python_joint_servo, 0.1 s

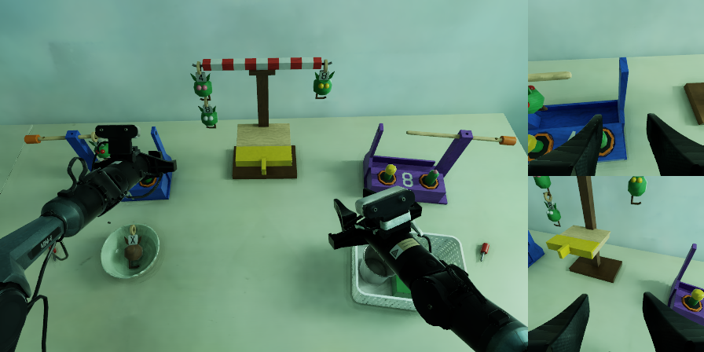R joints 25 70 -29 13 -12 -12, 331 -166 218, 87 33 -38, 35 -93 0, 53. L joints -6 102 -61 53 4 -57, 483 254 160, 79 -4 -61, -3 -100 2, 45. Camera 16 -12 766, 56 1 -83, 0 -100 -2
right.servo_j([0.432, 1.229, -0.512, 0.222, -0.214, -0.201])
right.gripper.move(0.053)
left.servo_j([-0.108, 1.776, -1.063, 0.926, 0.064, -0.996])
left.gripper.move(0.045)

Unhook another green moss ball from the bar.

right.gripper.move(0.054)
left.servo_j([-0.242, 1.801, -1.135, 1.166, 0.194, -1.311])
left.gripper.move(0.044)
